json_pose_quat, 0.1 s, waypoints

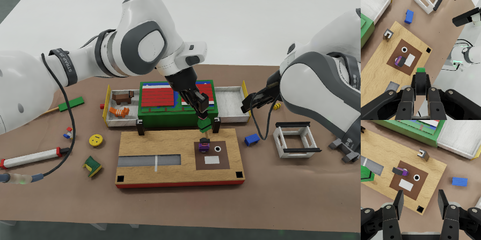R 424 -203 296, 21 32 -92, 48 -86 -19, 52. L 404 -58 285, -21 -45 -87, -73 -52 44, 16. Camera -2 -10 827, 57 2 -82, 4 -100 0
{"right": {"position": [0.424, -0.203, 0.296], "rotation": [0.133, -0.953, -0.231, -0.142], "gripper": 0.052}, "left": {"position": [0.404, -0.058, 0.285], "rotation": [0.258, 0.871, -0.418, 0.005], "gripper": 0.016}}

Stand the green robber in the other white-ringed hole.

{"right": {"position": [0.449, -0.238, 0.284], "rotation": [0.088, -0.977, -0.171, -0.097]}, "left": {"position": [0.417, -0.090, 0.266], "rotation": [0.224, 0.846, -0.482, 0.029], "gripper": 0.000}}
